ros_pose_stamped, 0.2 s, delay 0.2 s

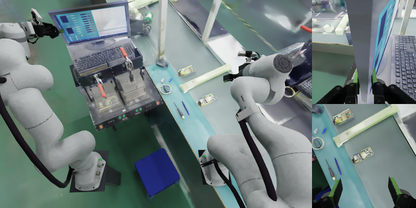R 346 -444 376, 45 1 -89, -2 -100 -2, 88. L 770 570 371, 60 -69 -42, -78 -63 -8, 25. Camera -179 0 1113, 47 -3 -88, -3 -100 1
right_pose: {position: {x: 0.3465, y: -0.4436, z: 0.3760}, orientation: {x: -0.972, y: 0.010, z: -0.233, w: 0.007}}
right_gripper: {position: 0.0876}
left_pose: {position: {x: 0.7699, y: 0.5698, z: 0.3708}, orientation: {x: 0.750, y: -0.382, z: 0.501, w: 0.202}}
left_gripper: {position: 0.0245}

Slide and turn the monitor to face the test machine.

left_pose: {position: {x: 0.7314, y: 0.5525, z: 0.3703}, orientation: {x: 0.752, y: -0.373, z: 0.507, w: 0.196}}
left_gripper: {position: 0.0000}
